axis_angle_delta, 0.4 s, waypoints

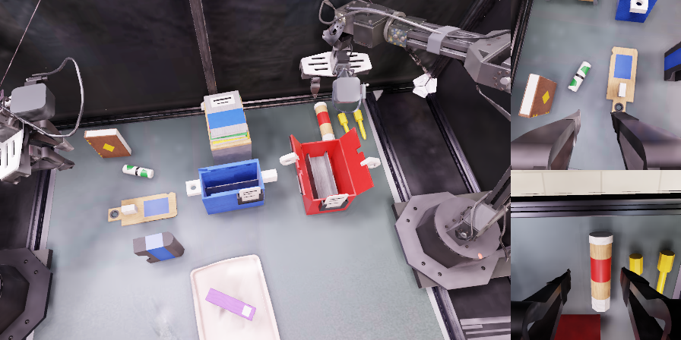R 368 -277 95, -2 2 -100, -2 -100 -2, 46. L 213 269 201, 7 -42 -91, -99 -17 0, 27. Camera -122 -38 732, 43 -6 -90, -14 -99 0

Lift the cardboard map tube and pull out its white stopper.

right position: -0.5 -0.2 -2.9; rotation: -0.28 0.95 0.10 2.0; gripper: 4.6
left position: 0.0 0.0 0.0; gripper: 2.7
